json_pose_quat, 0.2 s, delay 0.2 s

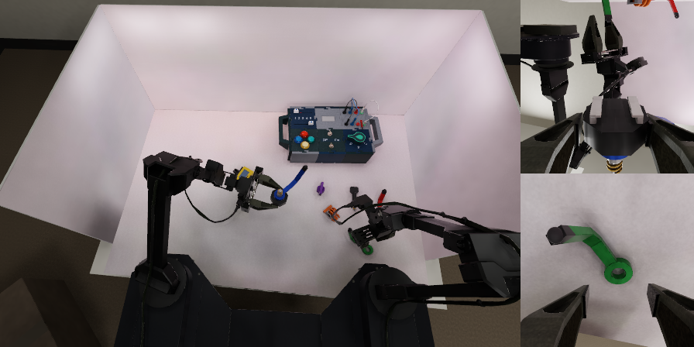R 149 -311 62, -19 -10 -98, 37 -93 3, 52. L 264 -2 141, -28 -96 -1, 96 -28 -1, 51. Camera -13 37 922, 42 2 -91, 4 -100 -1
{"right": {"position": [0.149, -0.311, 0.062], "rotation": [0.033, 0.976, 0.188, -0.104], "gripper": 0.052}, "left": {"position": [0.264, -0.002, 0.141], "rotation": [0.420, 0.566, 0.428, -0.566], "gripper": 0.051}}

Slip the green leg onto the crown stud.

{"right": {"position": [0.144, -0.313, 0.059], "rotation": [0.031, 0.976, 0.186, -0.111]}, "left": {"gripper": 0.040}}
